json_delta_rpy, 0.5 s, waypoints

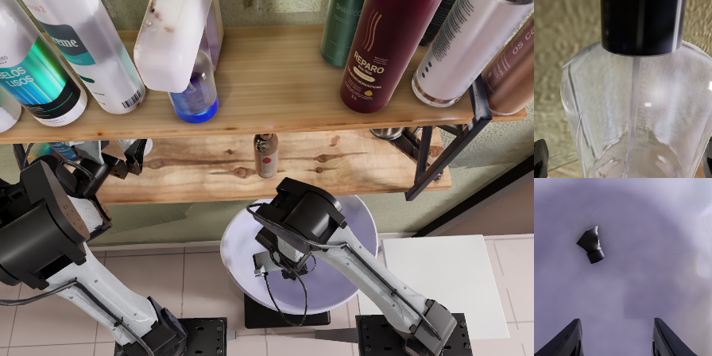R 207 -20 -294, 15 -2 -99, 96 22 15, 45. L 411 349 84, 92 -37 -13, -38 -93 -1, 98. Camera 12 50 783, 38 -1 -93, -2 -100 0

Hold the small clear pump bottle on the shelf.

{"right": {"position": {"x": 7.5, "y": 21.6, "z": 17.0}, "rotation": {"roll": 4.1, "pitch": -0.6, "yaw": -0.4}}, "left": {"position": {"x": 4.9, "y": -5.9, "z": -11.3}, "rotation": {"roll": -0.8, "pitch": 1.1, "yaw": -0.3}}}
